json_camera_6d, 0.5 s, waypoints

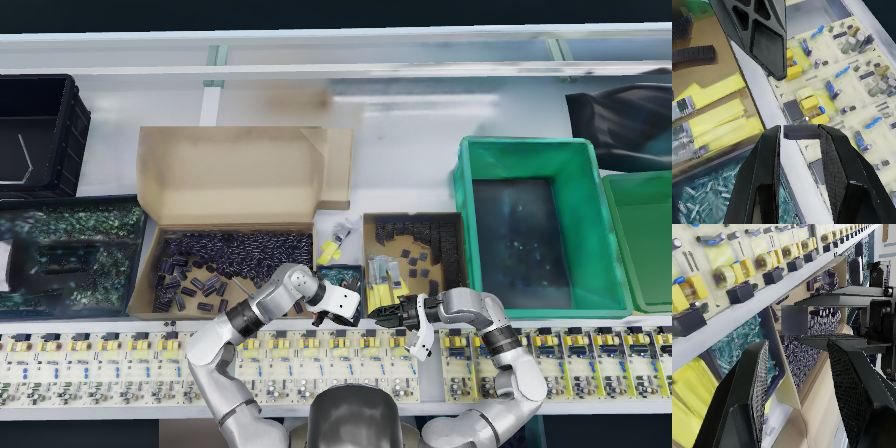R 83 192 838, -87 24 42, -48 -52 -70, 32. L 38 194 848, 67 53 51, -40 85 -35, 21. Camera 1006, -1 -39 -92
{"right": {"position": [0.083, 0.192, 0.838], "rotation": [-0.049, 0.818, -0.574, -0.482, -0.523, -0.703], "gripper": 0.032}, "left": {"position": [0.038, 0.194, 0.848], "rotation": [0.619, -0.028, -0.785, -0.404, 0.845, -0.349], "gripper": 0.021}}

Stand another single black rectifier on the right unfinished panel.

{"right": {"position": [0.127, 0.142, 0.848], "rotation": [-0.372, 0.607, -0.702, -0.167, -0.788, -0.593], "gripper": 0.032}, "left": {"position": [0.038, 0.194, 0.848], "rotation": [0.619, -0.030, -0.784, -0.402, 0.846, -0.350], "gripper": 0.011}}
